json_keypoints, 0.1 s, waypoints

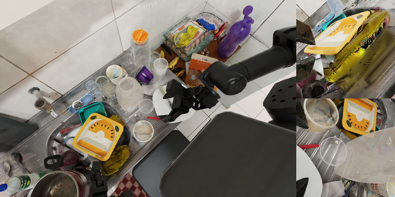R 282 -124 222, 45 42 -79, 54 -83 -14, 94. L 294 272 174, 77 -15 -62, -36 71 -61, 27. Camera 175 43 925, 24 -22 -95, -67 -75 0
{"right": {"points": [228.0, -174.3, 316.7, 251.1, -76.6, 229.7, 312.4, -171.6, 214.2]}, "left": {"points": [202.0, 289.5, 248.6, 285.9, 288.8, 159.6, 302.8, 255.3, 188.3]}}

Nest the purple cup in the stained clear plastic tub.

{"right": {"points": [303.7, -200.8, 370.5, 331.1, -112.8, 274.6, 377.2, -216.6, 260.9]}, "left": {"points": [202.0, 288.8, 248.5, 286.4, 288.2, 159.9, 303.4, 254.6, 189.1]}}
